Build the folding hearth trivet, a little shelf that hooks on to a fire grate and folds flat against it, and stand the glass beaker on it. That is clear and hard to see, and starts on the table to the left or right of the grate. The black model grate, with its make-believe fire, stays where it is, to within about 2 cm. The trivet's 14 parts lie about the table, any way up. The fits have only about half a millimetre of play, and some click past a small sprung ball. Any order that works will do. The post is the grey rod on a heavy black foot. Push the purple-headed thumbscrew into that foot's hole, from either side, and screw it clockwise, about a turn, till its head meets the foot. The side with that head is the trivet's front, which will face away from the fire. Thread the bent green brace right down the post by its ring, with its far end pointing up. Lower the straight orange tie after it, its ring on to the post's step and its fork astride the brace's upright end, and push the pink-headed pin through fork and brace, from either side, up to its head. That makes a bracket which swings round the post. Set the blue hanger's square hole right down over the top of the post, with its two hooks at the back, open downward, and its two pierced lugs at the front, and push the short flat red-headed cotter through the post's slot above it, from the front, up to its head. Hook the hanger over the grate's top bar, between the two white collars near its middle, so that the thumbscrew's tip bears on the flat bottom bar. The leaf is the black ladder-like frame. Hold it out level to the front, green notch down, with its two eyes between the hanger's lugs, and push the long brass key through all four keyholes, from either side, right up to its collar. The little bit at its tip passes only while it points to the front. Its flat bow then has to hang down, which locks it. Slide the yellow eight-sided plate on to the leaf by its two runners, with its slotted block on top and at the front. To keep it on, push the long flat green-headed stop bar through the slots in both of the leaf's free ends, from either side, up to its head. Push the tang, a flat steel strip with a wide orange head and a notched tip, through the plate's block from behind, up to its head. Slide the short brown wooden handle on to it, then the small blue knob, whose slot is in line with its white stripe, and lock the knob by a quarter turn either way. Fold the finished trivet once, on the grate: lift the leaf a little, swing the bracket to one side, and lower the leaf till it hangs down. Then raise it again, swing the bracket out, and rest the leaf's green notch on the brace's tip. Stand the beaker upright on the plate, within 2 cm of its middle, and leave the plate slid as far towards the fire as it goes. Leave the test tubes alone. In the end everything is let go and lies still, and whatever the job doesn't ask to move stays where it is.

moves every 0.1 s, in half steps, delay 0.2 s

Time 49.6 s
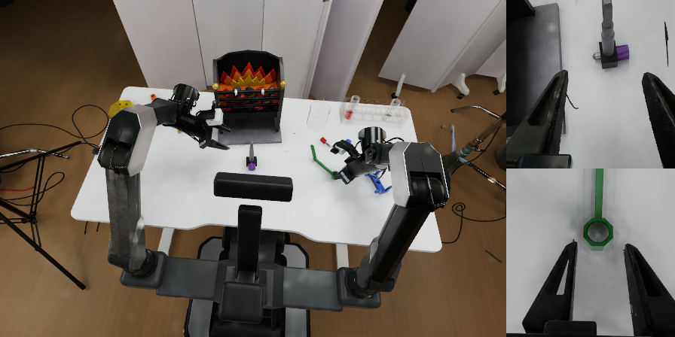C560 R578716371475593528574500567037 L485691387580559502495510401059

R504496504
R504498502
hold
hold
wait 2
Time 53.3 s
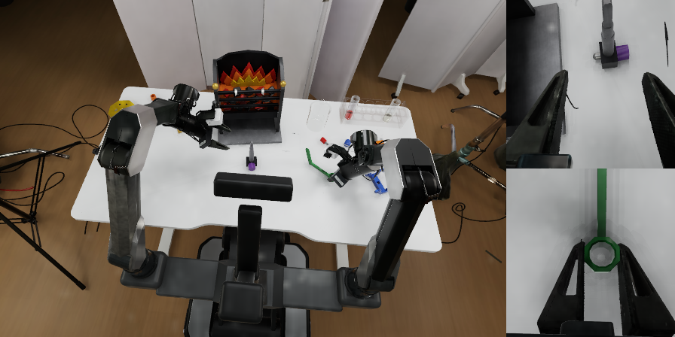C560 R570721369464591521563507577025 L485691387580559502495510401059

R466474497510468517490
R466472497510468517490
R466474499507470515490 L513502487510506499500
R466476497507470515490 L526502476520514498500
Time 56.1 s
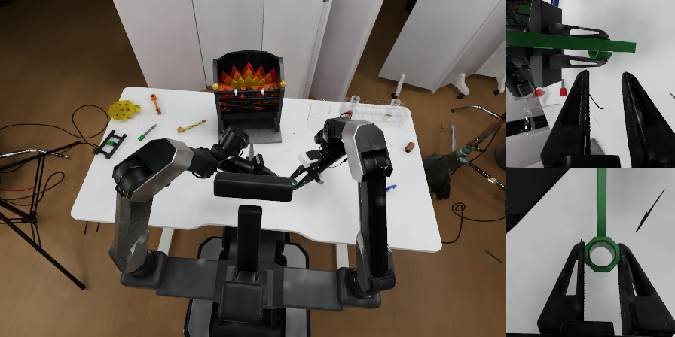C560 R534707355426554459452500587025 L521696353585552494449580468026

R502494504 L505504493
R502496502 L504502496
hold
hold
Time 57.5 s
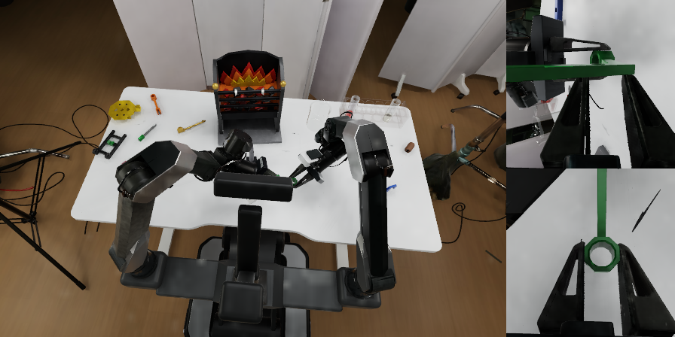C560 R534706356426554460452499588025 L524698351586550493450582473026

L512510499
L512508499
L516508497
L516506501
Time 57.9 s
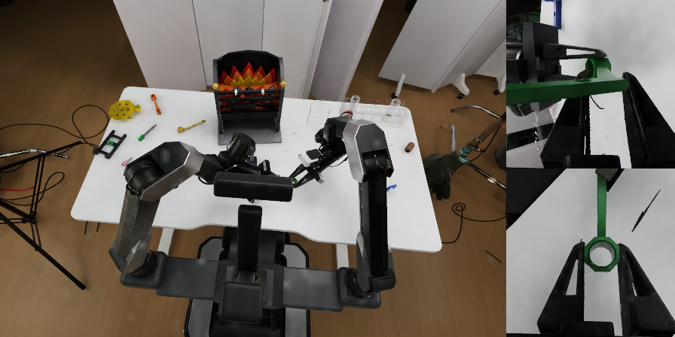C560 R534706356426554460452499588025 L526701351586550492450582474026

L516504501
L510502501
L506500501
hold
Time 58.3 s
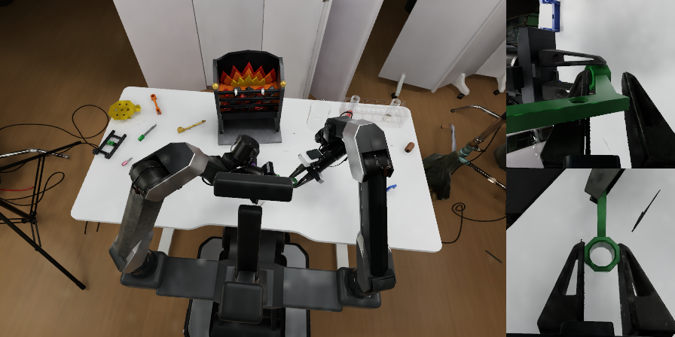C560 R534706356426554460452499588025 L528702350586550492449582475026

L502498502498498500474
L500500500498498500474
L500498500500500500488
L500500500500500500491
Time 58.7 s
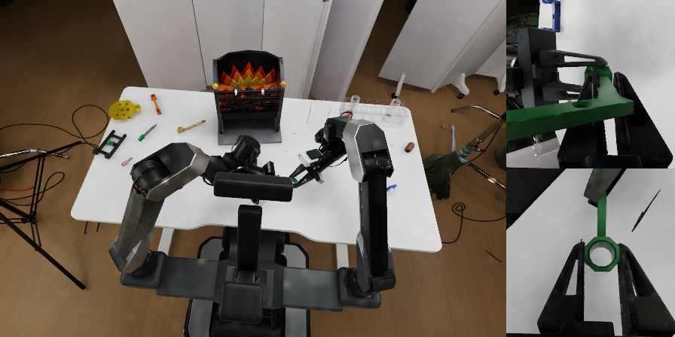C560 R534706356426555460452499588025 L529702351586550492450583474010

L500500500500500500491
L500500500500500500491
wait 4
R500498500500500500517
R500498500500500500517
R513492507500500500514
R525486514
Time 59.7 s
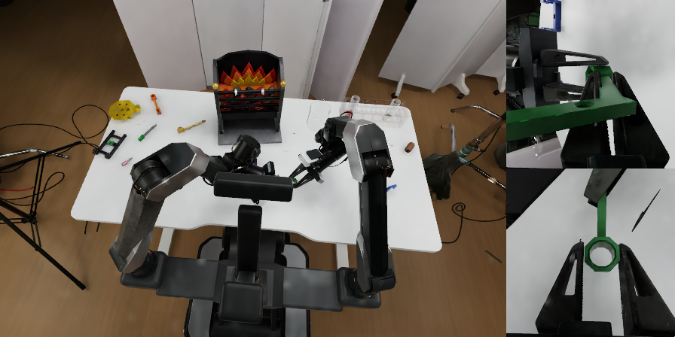C560 R534706356426555460452499588038 L529702351586550492450583474010

R532482519 L495496492500490504491
R532482519 L493494487503480506491
R519490512 L488486481505472506491
R507498507 L485478485507466505491
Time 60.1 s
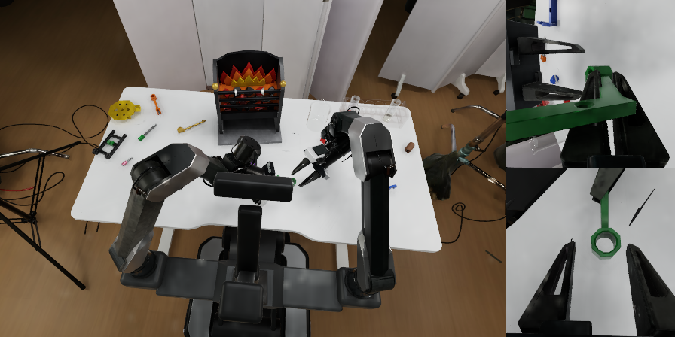C560 R539702358426554460452498588040 L528703350585553499449581470010

R500504502 L479474492506464503491
L478472500508464499491
L475470510508464497491
L473470516506464495491
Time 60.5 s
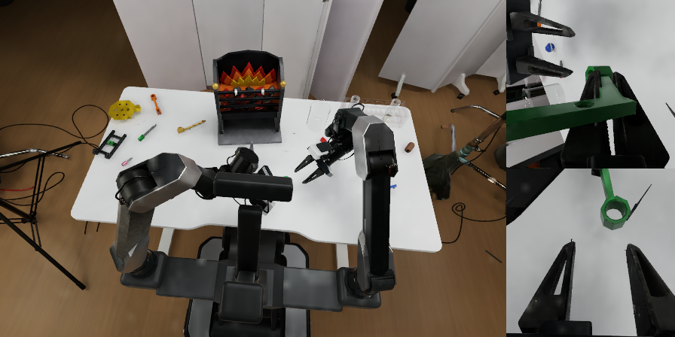C560 R540701359426554461453498588040 L524699350580555524456581461010

L474466524505464493491
L473466531507462493491
L469464539507462491491
L470462543507464491491
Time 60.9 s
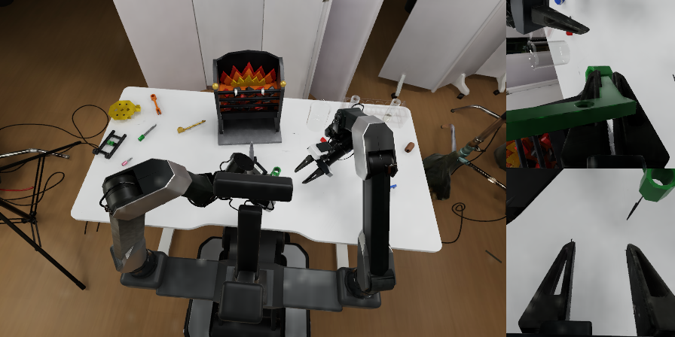C560 R540702359426554461452498588040 L517693357570551550472584454010

L466460551507464489491
L467462555507466489491
L476472542505476492491
L479474536503480494491
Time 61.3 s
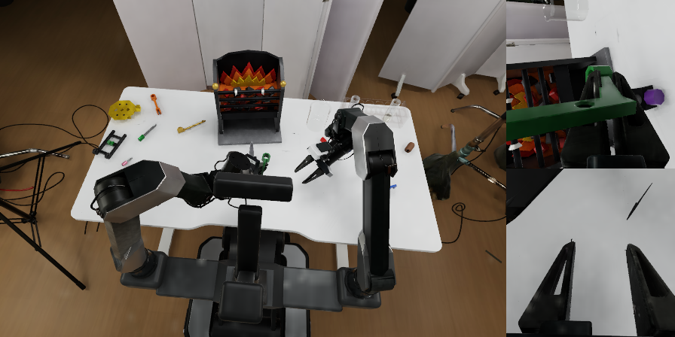C560 R540702359426554461452498588040 L512687364560546566486587452010

L479476536503480494491
L481474536503480494491
L483480530503484494491
L488484521504490496491
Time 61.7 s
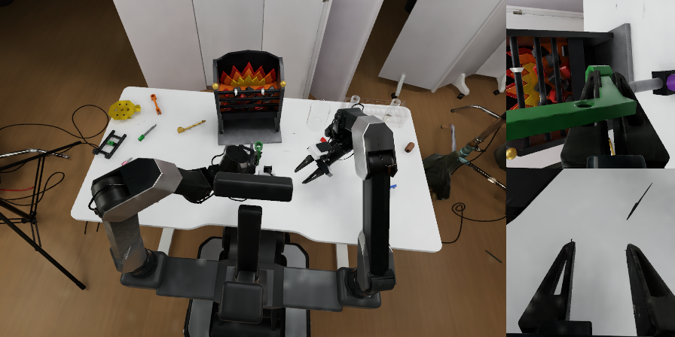C560 R540702359426554461452498588040 L508684371552542574496588453010

L489496517502492498491
L491502515502492498491
L491506515502492498491
L491510515500494498491
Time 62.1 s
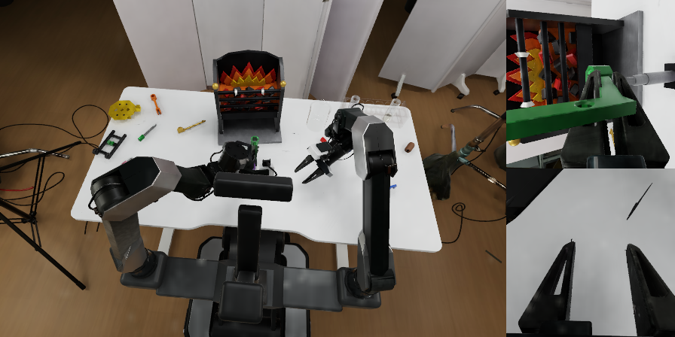C560 R540702359426554461452498588040 L506682374549540578500589455010

L489514515500494498491
L489510513500494498491
L493508509
L496502504
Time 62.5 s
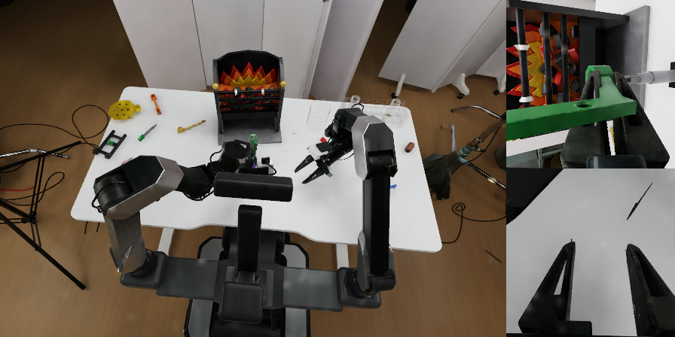C560 R540702359426554461452498588040 L505684376547539579502589455010

L496500504
L496500504
L498500502
L498500502
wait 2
L498510502500502502491
L498518504498504502491
L498532502
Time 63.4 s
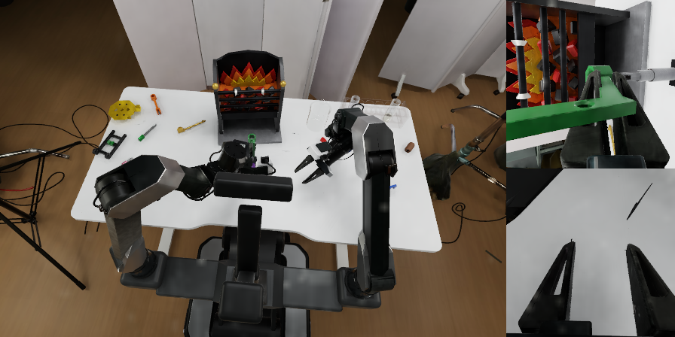C560 R540702359426554461452498588040 L505685377546539580503589455010

L500540500
L500544498
L502540498
L502532498
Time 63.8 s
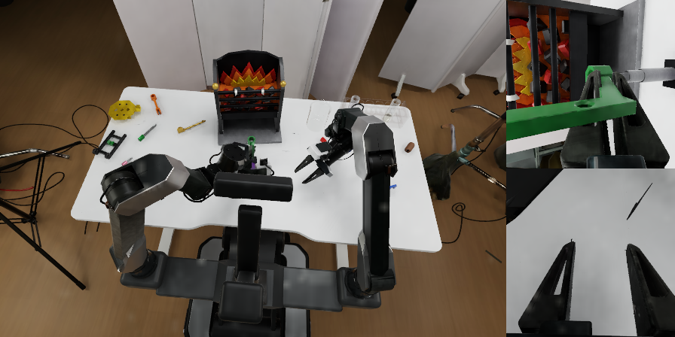C560 R540702359426554461452498588040 L504691377547539579503589454010

L502518498
L502516496
L502514496
L502518498
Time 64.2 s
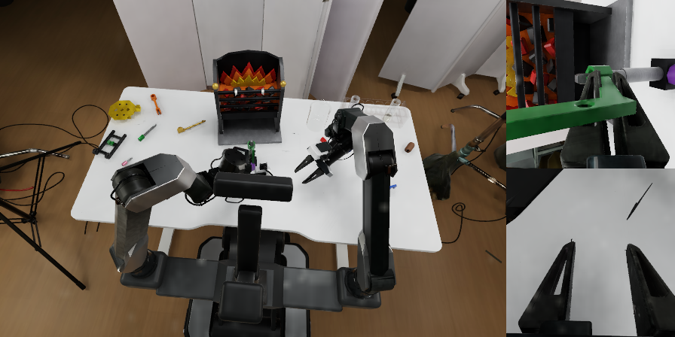C560 R540702359426554461452498588040 L504695377547539579503589454010

L502518498
L502518496
L502516496
L502510496
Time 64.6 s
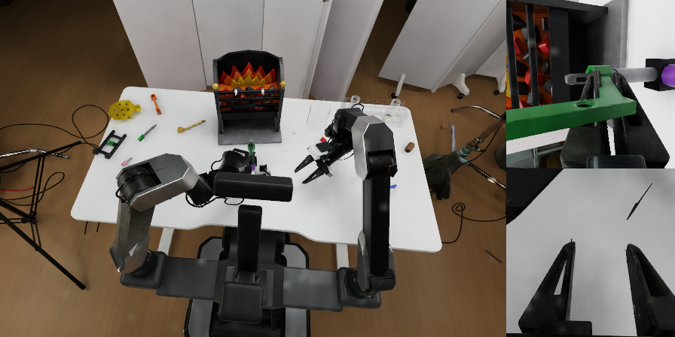C560 R540702359426554461452498588040 L504698377547539579503589454010

L502504498
L504500498
L504500498
hold
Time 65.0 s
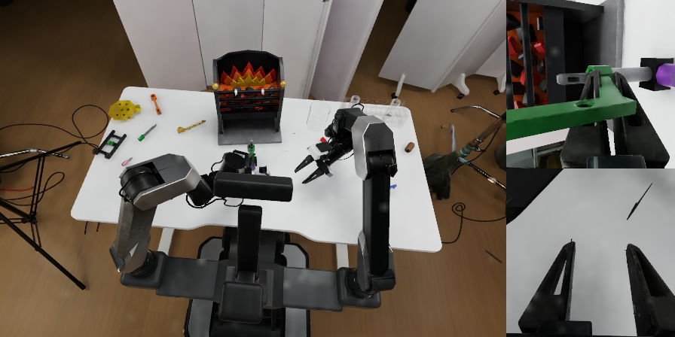C560 R540702359426554461452498588040 L504699377547540579502589454010

L502500498
hold
L500502500
L498504500
L498508500
L498512500
L498512500
L498508500
L498504500
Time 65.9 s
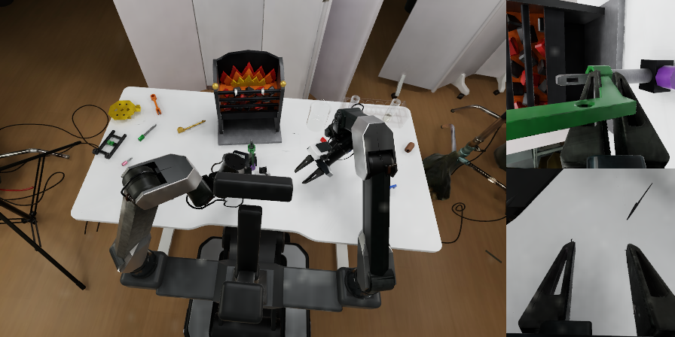C560 R540702359426554461452498588040 L504700377547539579503589455010

hold
hold
L498518498
L500532498
L500544498
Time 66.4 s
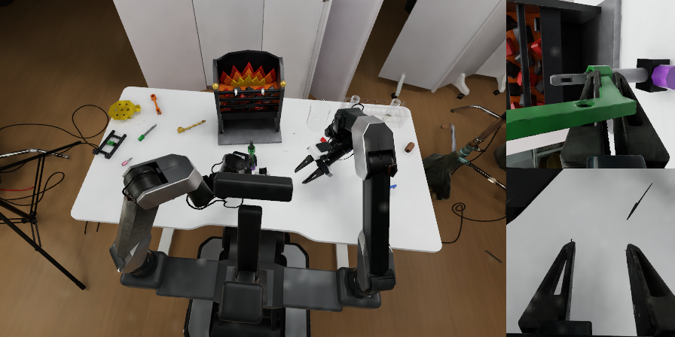C560 R540702359426554461452498588040 L504701377547539579503589455010

L498542496
L495546494494500505491
L493548493493500507491
L498528496
